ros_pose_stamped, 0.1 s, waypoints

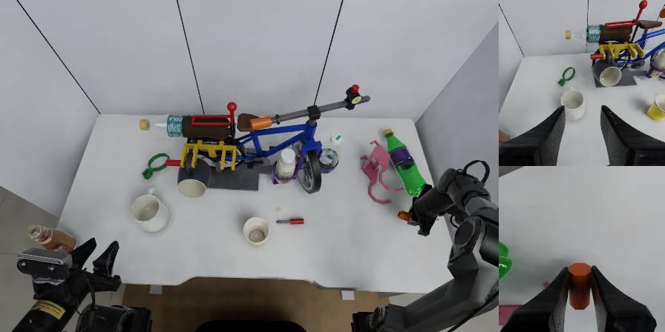R 284 -461 57, -1 -1 -100, -95 32 1, 24. L 128 292 292, 86 -11 -49, -12 -99 1, 40. Camera 1 -6 850, 49 2 -87, 3 -100 -1
right_pose: {position: {x: 0.2838, y: -0.4615, z: 0.0565}, orientation: {x: 0.585, y: -0.811, z: 0.001, w: 0.009}}
right_gripper: {position: 0.0238}
left_pose: {position: {x: 0.1276, y: 0.2923, z: 0.2920}, orientation: {x: 0.862, y: -0.048, z: 0.504, w: 0.035}}
left_gripper: {position: 0.0399}

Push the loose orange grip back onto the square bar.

right_pose: {position: {x: 0.3234, y: -0.4248, z: 0.1467}, orientation: {x: 0.667, y: -0.742, z: 0.013, w: -0.060}}
right_gripper: {position: 0.0105}
left_pose: {position: {x: 0.1277, y: 0.2921, z: 0.2920}, orientation: {x: 0.862, y: -0.050, z: 0.504, w: 0.034}}
left_gripper: {position: 0.0397}
